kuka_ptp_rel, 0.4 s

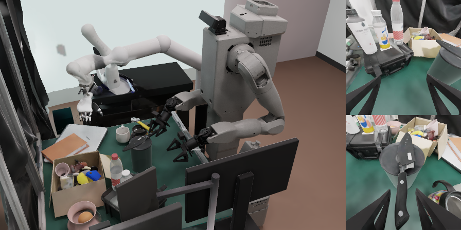R joints 16 -7 21 119 4 -45 8, 463 -4 189, 72 40 -56, 49 -87 0, 52. L joints -32 3 3 -127 4 26 1, 439 256 227, 94 2 -35, 2 -100 1, 89. Camera 873 1507 1388, -27 -78 -56, -94 33 0

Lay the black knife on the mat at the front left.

R: PTP_REL {A1 -0.34, A2 -0.05, A3 0.27, A4 -0.03, A5 0.41, A6 -0.81, A7 0.01}
R: GRIP(0.0)
L: GRIP(89.2)
